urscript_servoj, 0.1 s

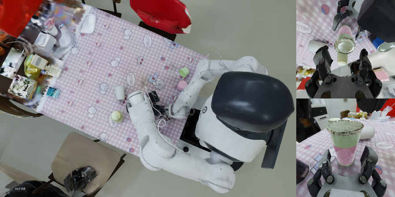R joints -50 -77 -8 -74 -16 51 -44, 422 70 63, 94 33 -6, 33 -94 1, 95. L joints -33 -87 54 -83 38 -46 -7, 431 77 151, 0 1 -100, -73 68 1, 88. Camera 328 175 1388, 6 -14 -99, -92 -38 -1
servoj([-0.8777, -1.3526, -0.1441, -1.2831, -0.2791, 0.8981, -0.7632]) # right
rq_move(54) # right
servoj([-0.5737, -1.5258, 0.9491, -1.4463, 0.6623, -0.7975, -0.1174]) # left
rq_move(69) # left

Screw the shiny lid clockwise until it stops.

servoj([-0.8620, -1.3002, -0.1627, -1.4094, -0.2797, 0.9580, -0.7323]) # right
rq_move(52) # right
servoj([-0.6221, -1.5120, 0.9384, -1.4679, 0.6530, -0.8217, -0.1116]) # left
